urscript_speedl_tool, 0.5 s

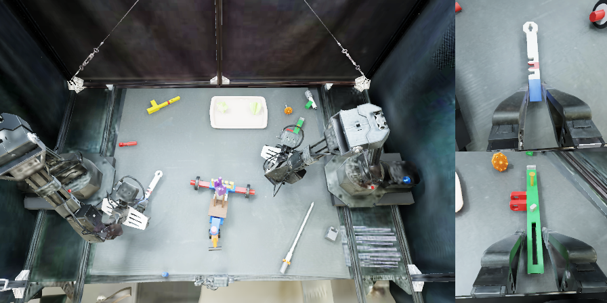R 241 954 451, 40 56 73, 89 -7 -45, 22. L -270 939 244, 28 73 62, 91 0 -41, 16. Camera 974, 1 91 42, 100 -2 0

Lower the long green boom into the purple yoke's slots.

speedl(in_tool([0.029, 0.003, -0.019, 0.00, 0.00, 0.00]), a=5) # right
rq_move(255) # right
speedl(in_tool([0.000, 0.000, 0.000, 0.00, 0.00, 0.00]), a=5) # left
rq_move(255) # left
